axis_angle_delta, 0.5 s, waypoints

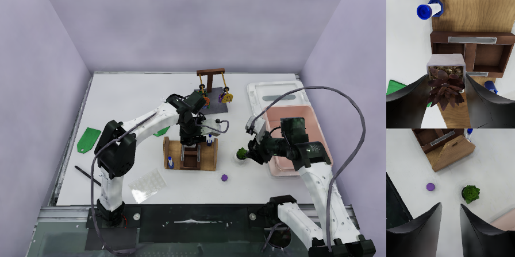R 189 -195 193, 40 66 -64, 86 -52 0, 28. L 299 15 86, 4 -34 -94, -100 2 -5, 51. Camera -174 6 948, 52 0 -86, 0 -100 0

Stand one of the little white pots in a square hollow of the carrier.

right position: 0.0 0.0 0.0; gripper: 2.8
left position: 0.1 -0.5 -0.8; rotation: -0.93 0.14 -0.33 3.1; gripper: 1.0
